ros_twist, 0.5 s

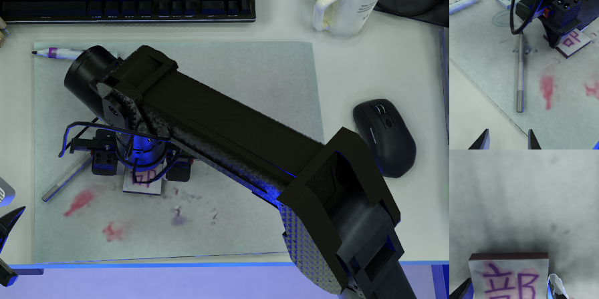R 302 24 19, 0 -1 -100, -6 -100 1, 52. L 237 183 70, 59 -54 -60, -67 -74 1, 27. Camera -2 -1 874, 37 -9 -93, -1 -100 9

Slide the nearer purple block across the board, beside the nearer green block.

right_twist: {linear: {x: -0.001, y: 0.000, z: 0.000}, angular: {x: -0.01, y: -0.01, z: 0.01}}
right_gripper: {position: 0.050}
left_twist: {linear: {x: 0.000, y: 0.000, z: 0.000}, angular: {x: 0.00, y: 0.00, z: 0.00}}
left_gripper: {position: 0.027}
